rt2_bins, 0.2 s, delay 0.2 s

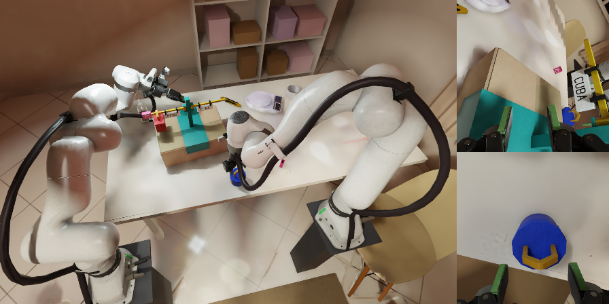R 275 -95 112, -1 -1 -100, 31 -95 0, 63. L 668 83 223, -30 -86 -42, -65 -13 75, 38. Camera -306 84 1084, 57 -13 -81, -23 -97 0

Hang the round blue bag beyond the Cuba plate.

0 128 128 122 127 128 128 64 128 128 128 128 128 128 143
